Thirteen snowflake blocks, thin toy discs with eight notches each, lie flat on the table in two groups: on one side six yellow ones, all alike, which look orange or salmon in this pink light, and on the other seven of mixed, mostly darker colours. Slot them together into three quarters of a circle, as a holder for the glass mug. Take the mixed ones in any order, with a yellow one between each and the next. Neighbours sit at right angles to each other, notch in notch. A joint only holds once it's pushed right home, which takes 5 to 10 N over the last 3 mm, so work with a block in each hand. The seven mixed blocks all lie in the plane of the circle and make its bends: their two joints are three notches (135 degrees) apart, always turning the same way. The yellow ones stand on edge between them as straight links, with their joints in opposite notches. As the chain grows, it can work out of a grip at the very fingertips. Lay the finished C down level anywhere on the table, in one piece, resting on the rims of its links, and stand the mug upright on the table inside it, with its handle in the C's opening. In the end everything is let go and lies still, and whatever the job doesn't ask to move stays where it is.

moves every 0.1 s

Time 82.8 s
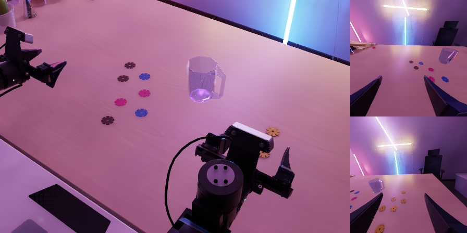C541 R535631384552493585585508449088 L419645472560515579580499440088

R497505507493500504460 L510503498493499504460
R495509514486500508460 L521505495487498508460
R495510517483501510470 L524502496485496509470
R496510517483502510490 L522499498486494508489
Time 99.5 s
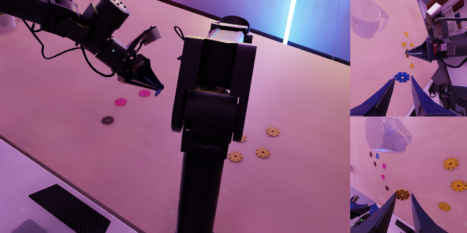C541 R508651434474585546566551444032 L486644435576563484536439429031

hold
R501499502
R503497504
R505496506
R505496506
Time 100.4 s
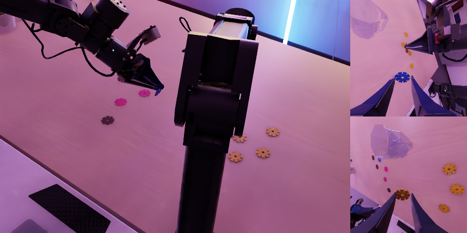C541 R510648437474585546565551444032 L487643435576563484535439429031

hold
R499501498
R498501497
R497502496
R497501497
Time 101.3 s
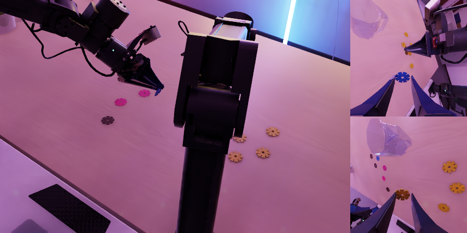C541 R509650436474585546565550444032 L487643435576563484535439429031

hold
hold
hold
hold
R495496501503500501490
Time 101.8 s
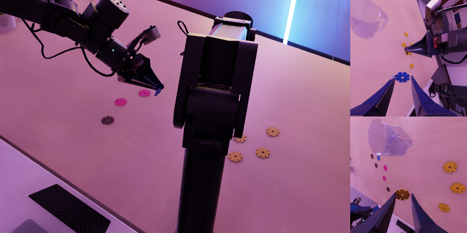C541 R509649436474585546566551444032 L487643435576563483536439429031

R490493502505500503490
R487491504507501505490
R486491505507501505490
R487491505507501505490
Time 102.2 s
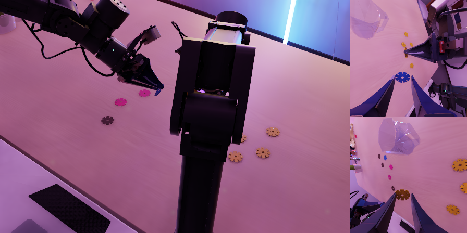C541 R505647437471580553563558448032 L487643435576563483536439429031

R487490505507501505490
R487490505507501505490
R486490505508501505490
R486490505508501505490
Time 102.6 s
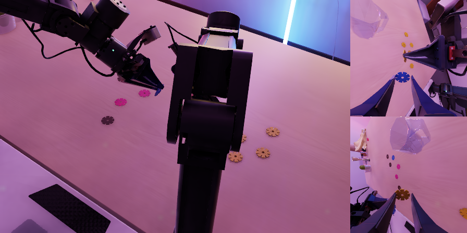C541 R500644438467573560559566452032 L487643435576563483536439429031

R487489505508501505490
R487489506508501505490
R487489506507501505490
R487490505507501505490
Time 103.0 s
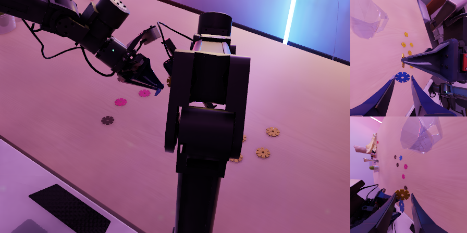C541 R495640439464566567554573458031 L487643435576563483536439429031

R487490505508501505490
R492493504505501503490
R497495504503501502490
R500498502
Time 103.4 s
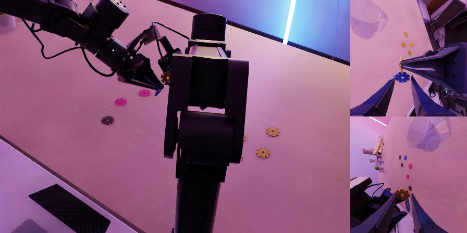C541 R492639440463561570551577461031 L487643435576563483535439429031

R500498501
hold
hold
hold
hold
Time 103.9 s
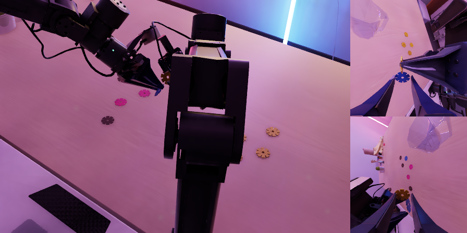C541 R492638440463560571551577461032 L487643435576563483535439429031

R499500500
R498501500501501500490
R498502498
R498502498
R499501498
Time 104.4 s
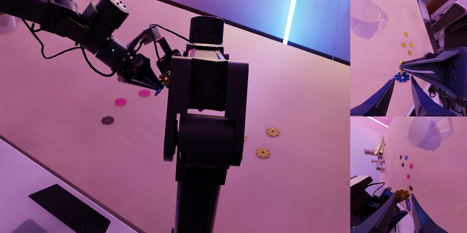C541 R491639439463559571550577462032 L486643435576563483536439429031

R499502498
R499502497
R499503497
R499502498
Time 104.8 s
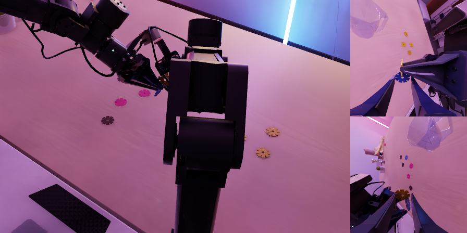C541 R491639439463559572550578462032 L486643435575563483535439429031

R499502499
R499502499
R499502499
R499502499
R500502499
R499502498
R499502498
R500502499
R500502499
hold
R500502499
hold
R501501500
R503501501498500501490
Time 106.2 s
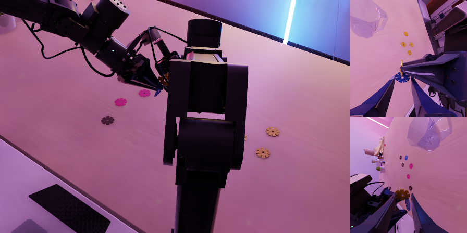C541 R491639439464559572550577462032 L486643435575563483535439429031

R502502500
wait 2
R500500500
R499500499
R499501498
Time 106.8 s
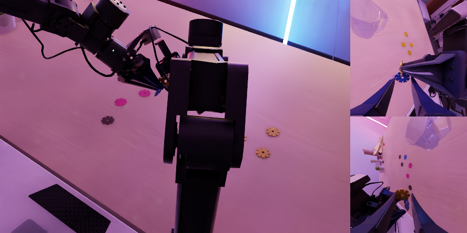C541 R491640438463560571550577461032 L486643435576563483535439429031

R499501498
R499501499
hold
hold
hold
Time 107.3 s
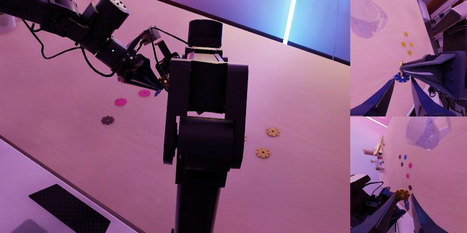C541 R491640438463560571550577461032 L486643435575563483535439429031

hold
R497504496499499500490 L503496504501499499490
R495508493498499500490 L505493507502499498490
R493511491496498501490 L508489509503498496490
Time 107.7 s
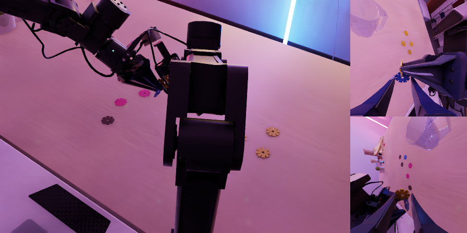C541 R491640438464559572550577461032 L486644434575564482535439429031

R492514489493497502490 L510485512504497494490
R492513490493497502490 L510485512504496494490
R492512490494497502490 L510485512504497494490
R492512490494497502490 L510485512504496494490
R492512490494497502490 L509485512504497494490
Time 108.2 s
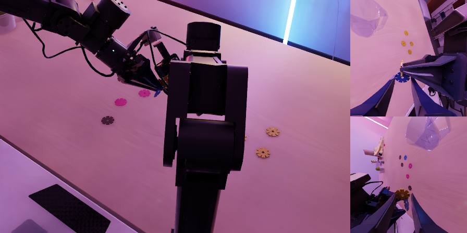C541 R491640438464559572550577462032 L486644434575564482536439429031

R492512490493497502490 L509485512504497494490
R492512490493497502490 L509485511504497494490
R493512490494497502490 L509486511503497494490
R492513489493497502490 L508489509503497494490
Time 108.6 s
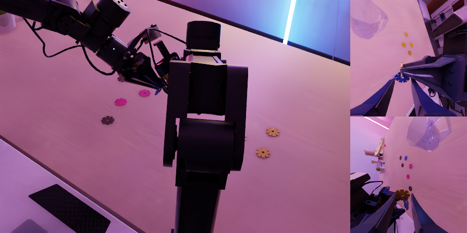C541 R491639439465558573550578462032 L487643436575563483536439429031

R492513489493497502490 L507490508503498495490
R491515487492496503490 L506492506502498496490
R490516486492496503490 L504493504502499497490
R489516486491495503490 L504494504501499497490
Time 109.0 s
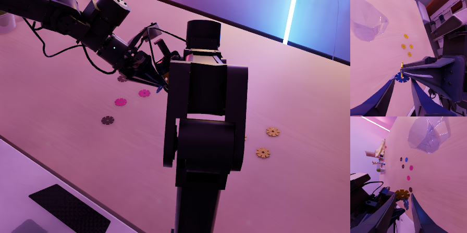C541 R491639439466558574551578463032 L487642436576563484535439429031

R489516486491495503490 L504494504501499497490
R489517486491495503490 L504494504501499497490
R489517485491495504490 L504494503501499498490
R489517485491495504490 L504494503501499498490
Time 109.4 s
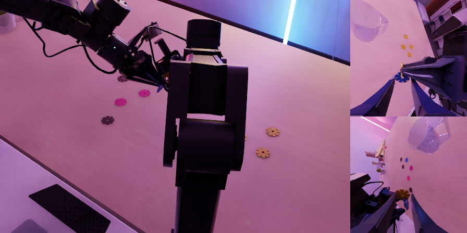C541 R492638439466558574551578463032 L488642436577562485535439429031

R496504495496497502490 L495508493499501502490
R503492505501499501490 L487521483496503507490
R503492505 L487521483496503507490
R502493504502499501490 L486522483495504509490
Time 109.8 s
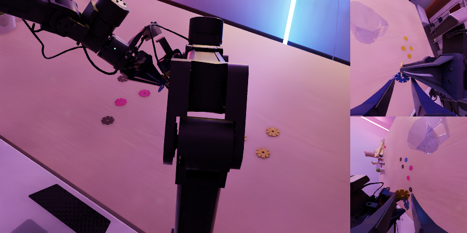C541 R492638439466559573550577461032 L488642437578561487535440428031

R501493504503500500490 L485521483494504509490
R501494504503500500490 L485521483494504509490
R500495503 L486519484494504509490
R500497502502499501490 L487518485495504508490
